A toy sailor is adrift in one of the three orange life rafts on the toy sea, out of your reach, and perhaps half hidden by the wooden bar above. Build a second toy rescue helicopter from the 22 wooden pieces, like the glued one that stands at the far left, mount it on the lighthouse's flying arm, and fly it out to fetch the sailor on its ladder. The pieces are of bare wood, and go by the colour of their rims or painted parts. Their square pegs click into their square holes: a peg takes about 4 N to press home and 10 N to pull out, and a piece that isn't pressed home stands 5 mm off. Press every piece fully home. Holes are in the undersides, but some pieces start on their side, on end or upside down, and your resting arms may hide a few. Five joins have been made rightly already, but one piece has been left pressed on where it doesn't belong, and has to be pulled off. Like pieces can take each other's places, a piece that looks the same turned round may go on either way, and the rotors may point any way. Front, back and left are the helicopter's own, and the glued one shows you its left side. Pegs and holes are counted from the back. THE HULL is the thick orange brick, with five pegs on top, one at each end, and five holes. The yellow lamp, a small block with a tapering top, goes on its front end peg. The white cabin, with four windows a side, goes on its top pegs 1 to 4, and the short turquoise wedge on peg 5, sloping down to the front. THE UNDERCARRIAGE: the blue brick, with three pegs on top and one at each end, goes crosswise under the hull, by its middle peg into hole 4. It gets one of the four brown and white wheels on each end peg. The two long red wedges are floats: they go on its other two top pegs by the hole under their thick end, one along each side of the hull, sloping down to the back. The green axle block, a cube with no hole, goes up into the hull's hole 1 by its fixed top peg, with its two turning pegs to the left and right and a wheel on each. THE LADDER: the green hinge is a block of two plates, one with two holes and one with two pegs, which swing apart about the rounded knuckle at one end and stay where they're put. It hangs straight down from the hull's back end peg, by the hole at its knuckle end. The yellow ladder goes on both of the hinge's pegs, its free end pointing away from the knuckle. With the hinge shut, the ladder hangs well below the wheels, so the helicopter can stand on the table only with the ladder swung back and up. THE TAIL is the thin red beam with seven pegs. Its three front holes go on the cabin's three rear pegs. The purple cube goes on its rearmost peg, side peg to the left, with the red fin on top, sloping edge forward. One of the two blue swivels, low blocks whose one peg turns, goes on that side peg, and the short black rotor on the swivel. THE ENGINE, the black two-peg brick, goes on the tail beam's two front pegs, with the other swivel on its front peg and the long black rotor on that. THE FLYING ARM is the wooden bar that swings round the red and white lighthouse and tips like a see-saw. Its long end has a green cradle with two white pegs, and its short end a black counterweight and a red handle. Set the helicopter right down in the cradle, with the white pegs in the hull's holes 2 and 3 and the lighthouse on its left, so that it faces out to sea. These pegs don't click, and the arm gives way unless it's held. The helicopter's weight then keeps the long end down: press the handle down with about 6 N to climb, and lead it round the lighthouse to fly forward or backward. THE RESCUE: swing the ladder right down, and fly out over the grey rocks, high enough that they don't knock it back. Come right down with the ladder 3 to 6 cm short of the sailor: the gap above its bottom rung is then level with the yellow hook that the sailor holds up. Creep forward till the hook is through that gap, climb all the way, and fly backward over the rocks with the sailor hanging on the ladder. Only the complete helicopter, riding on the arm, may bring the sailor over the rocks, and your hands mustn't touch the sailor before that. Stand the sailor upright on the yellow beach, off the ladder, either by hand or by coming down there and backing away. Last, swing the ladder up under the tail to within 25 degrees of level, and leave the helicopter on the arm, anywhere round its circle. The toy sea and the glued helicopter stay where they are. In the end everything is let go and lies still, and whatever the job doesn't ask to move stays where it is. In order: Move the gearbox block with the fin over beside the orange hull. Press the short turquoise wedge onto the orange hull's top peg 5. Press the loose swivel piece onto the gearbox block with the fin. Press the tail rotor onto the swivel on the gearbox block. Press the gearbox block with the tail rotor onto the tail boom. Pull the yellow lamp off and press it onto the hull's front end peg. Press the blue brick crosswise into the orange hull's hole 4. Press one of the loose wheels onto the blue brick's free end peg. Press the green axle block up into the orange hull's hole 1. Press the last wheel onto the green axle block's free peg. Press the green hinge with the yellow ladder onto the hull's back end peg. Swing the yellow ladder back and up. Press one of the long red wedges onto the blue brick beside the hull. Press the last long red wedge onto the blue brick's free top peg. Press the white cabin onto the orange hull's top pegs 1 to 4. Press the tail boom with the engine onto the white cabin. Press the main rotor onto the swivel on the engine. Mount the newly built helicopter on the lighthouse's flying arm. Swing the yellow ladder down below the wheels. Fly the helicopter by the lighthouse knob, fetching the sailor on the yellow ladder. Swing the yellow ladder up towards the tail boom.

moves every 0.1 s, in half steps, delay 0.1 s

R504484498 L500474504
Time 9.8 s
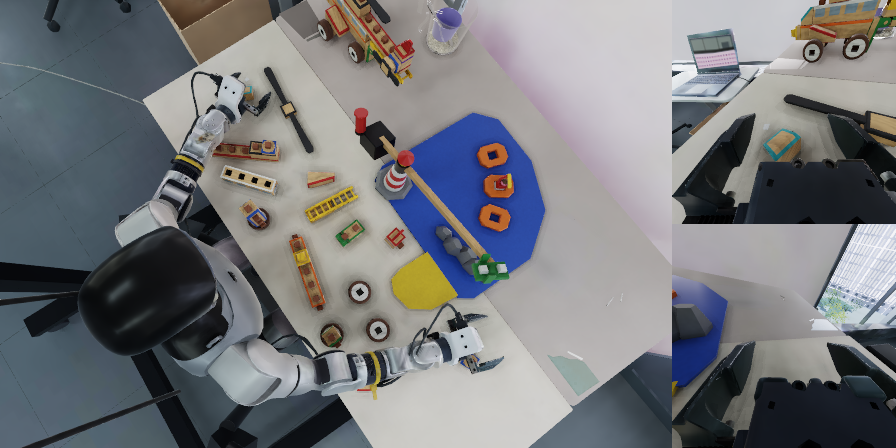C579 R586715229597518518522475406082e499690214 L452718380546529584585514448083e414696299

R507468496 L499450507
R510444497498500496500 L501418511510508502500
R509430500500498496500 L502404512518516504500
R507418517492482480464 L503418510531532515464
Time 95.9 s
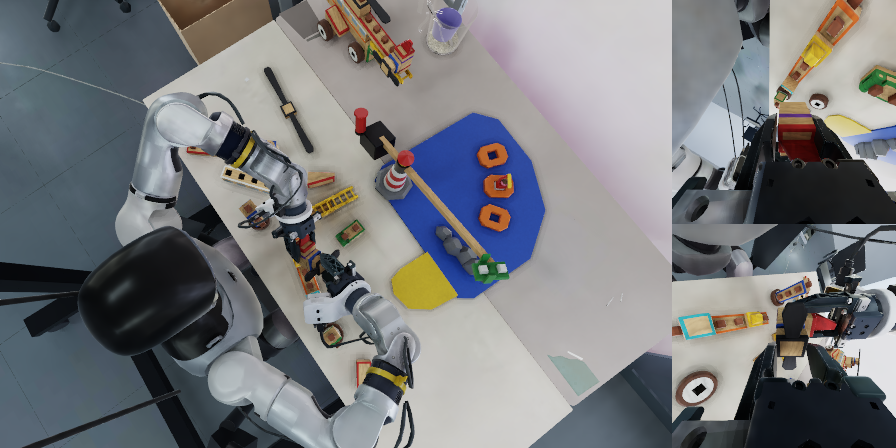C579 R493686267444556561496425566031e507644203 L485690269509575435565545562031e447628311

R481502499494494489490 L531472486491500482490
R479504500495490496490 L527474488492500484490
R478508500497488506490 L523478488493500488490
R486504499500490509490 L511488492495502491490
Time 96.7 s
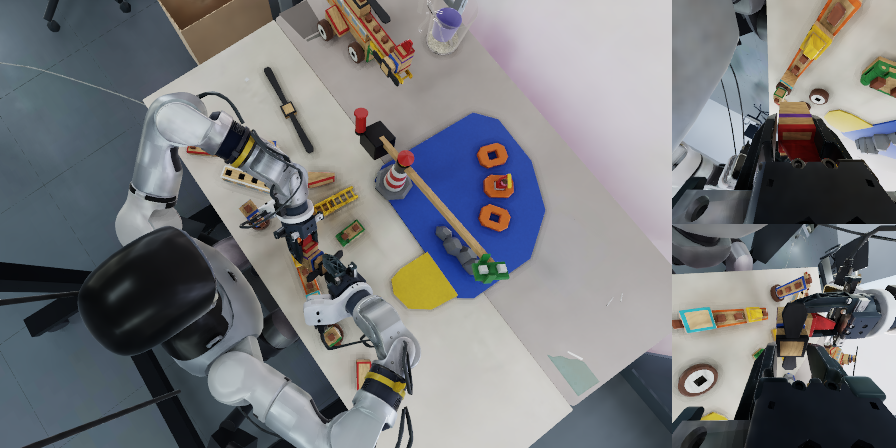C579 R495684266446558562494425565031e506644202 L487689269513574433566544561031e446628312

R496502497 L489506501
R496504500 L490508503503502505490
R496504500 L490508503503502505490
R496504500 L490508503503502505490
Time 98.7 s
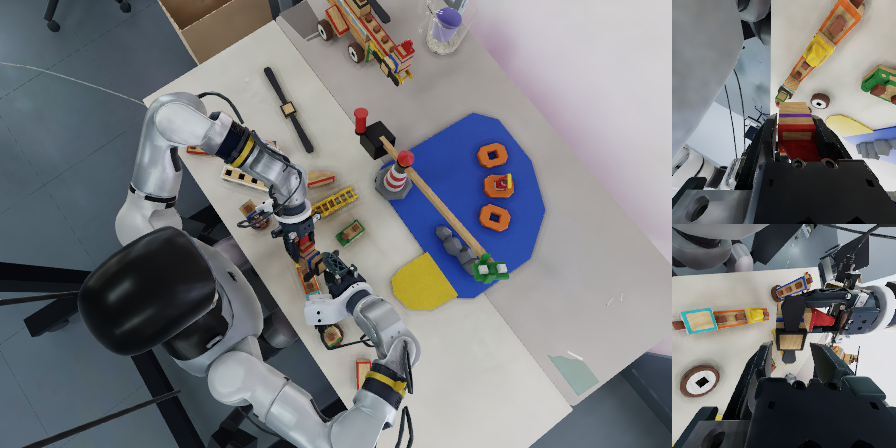C579 R495685266447559561495426567043e507644203 L485690269509574434565545561031e446628312

R491496500 L507496496
R491498500 L505498497
R492498502 L504498498
R494498501
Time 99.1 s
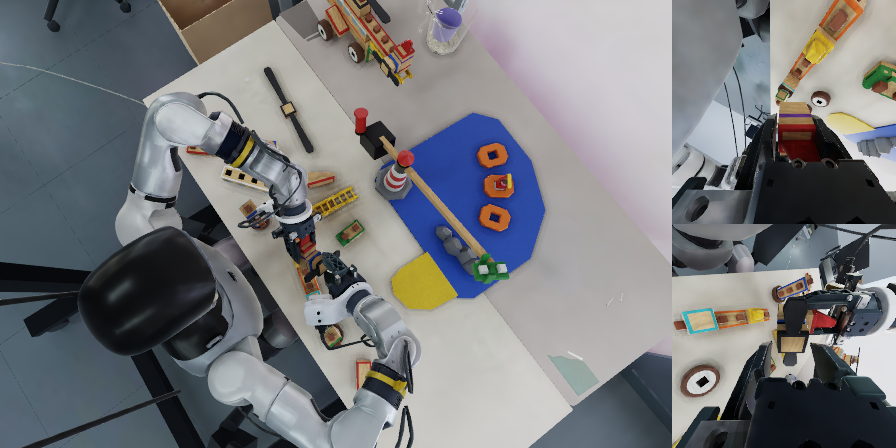C579 R494685266446558561495425566043e507644203 L486690269510574433566545560031e446628312

hold
R503496496
R505492493
R514484484
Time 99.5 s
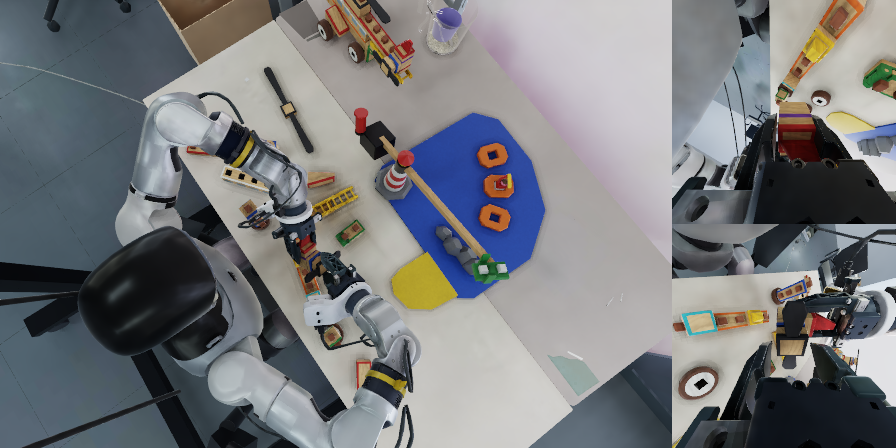C579 R494685266445558560494425566043e506644203 L486690269511574433566545560031e446628312

R523476479
R518480486
R508488494
R504496498 L500490521500488500490
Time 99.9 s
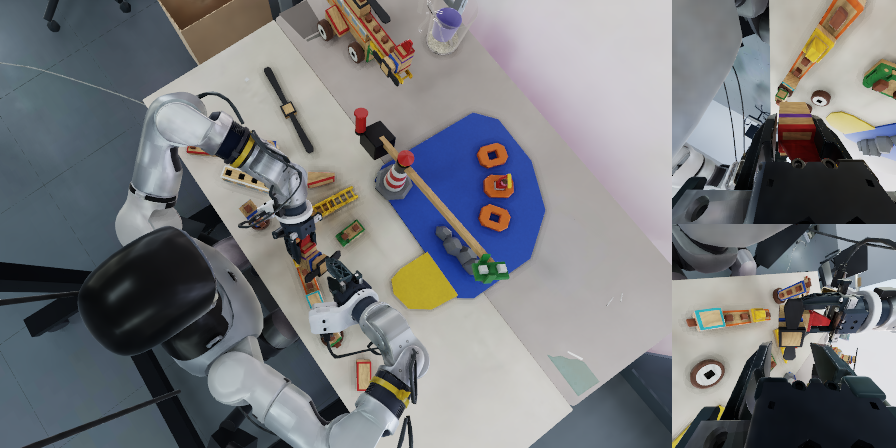C579 R496682263445558560494425566043e506643202 L486690269511574433566545560031e445627312

R503498501 L502480542502476499490
R503498501 L493472565503464501490
R503498501 L482470573502458504490
L468470585503450505490
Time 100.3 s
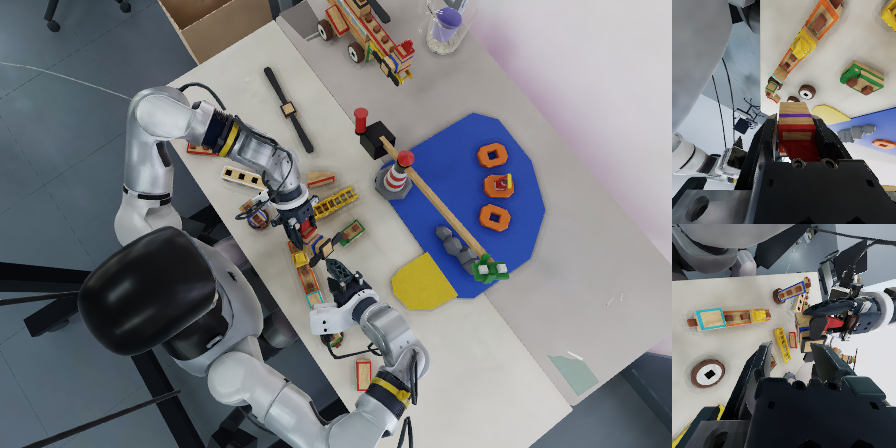C579 R496682263445558560494425566043e506643202 L487684279526574438555541573031e436626314

L454474588502448508490
L437482590501444511490
L427490588500442513490
L416506589498436517490
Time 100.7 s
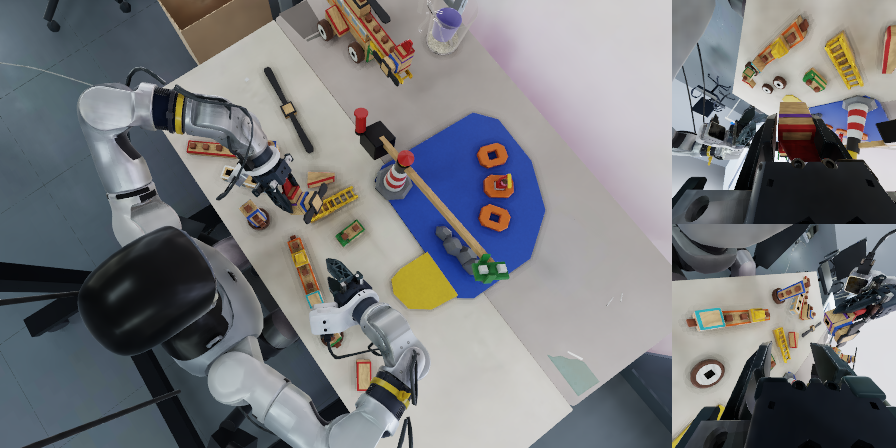C579 R496682263445557560494425566043e506643202 L479678297546575453526539588031e418628315

L410518590495432521490e407566495
L411534588493430526490
L420536585496432527490
L429542580497434529490
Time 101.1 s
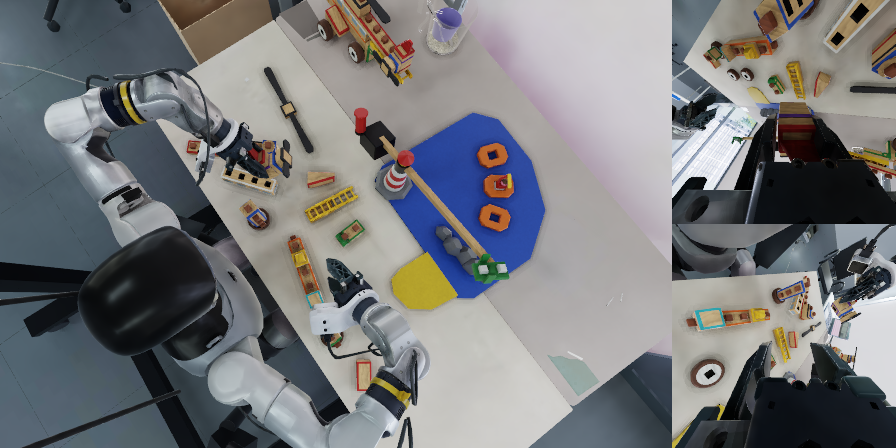C579 R496682263445558560494425566043e506643202 L465682315555580475481541589031e402638313

L432550581496434531490
L426556575494434535490
L420556571494434535490
L407554560493436538490
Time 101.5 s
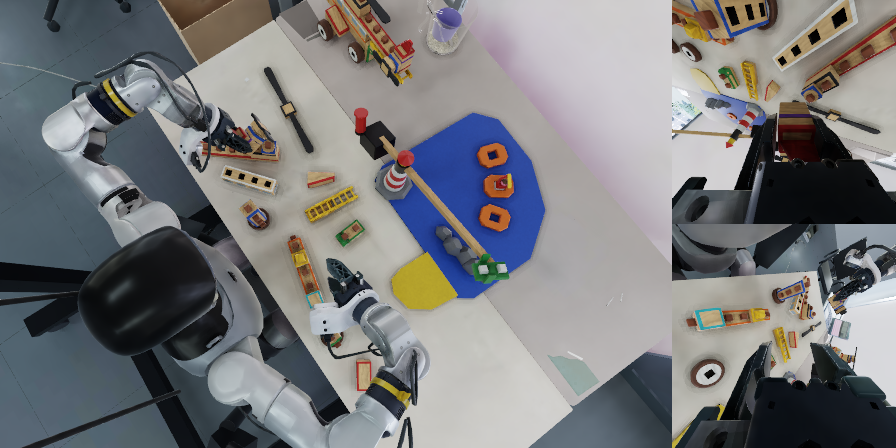C579 R496682263445558560494425566043e506643202 L452691330545589495439535572031e398643312

L399550553494438539490
L394544540491440539490
L391538530491440539490e487496489
L398530520491446534490e489492488
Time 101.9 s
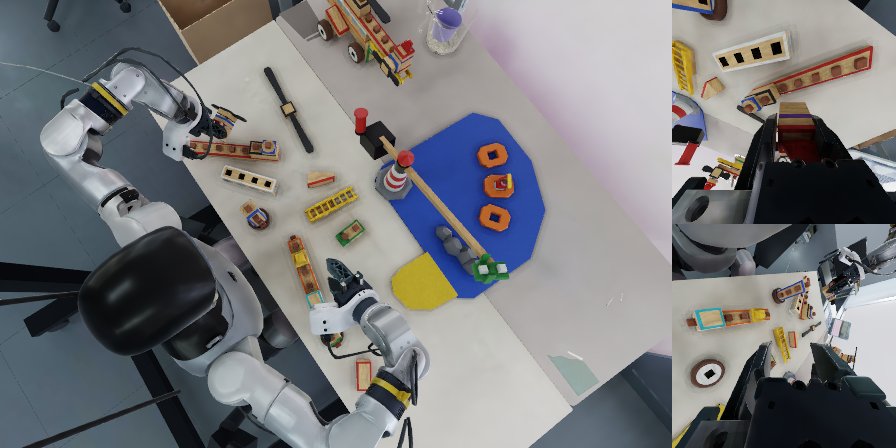C579 R496682263445558560494425566043e506643202 L431701338521598504410517540031e395645310

L412518517495452530490
L438520515498462522490
L440538502495468521490
L460548496494480514490
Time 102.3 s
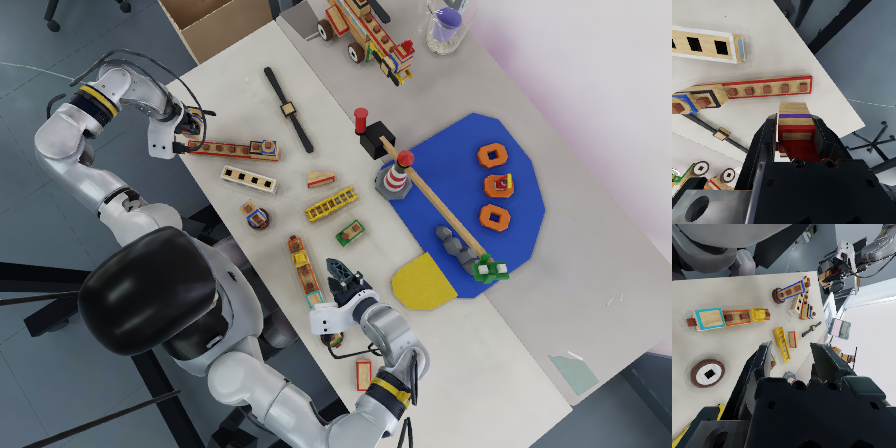C579 R496682263445558560494425566043e506643202 L417705341503600505401503515031e394645308

L477552494497492508490
L488536495
L494520492
L498508492
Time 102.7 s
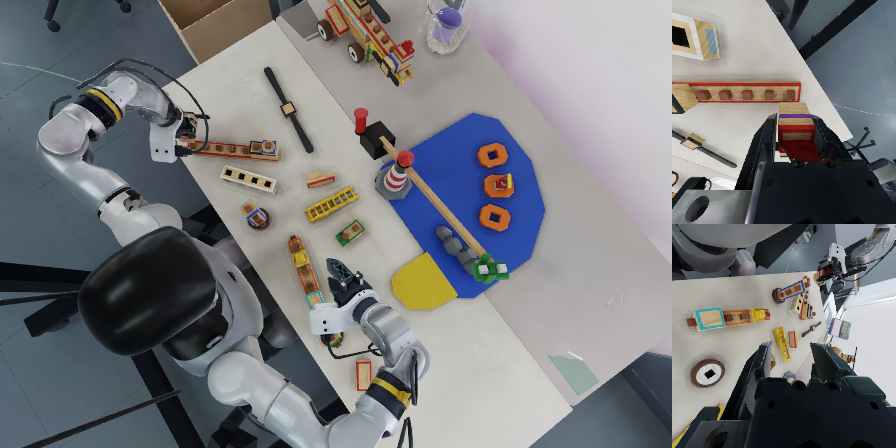C579 R496682263445558560494425566043e506643202 L414711341501600505400500510031e394645309

L498506492
L498506492
L497504490
L499504494
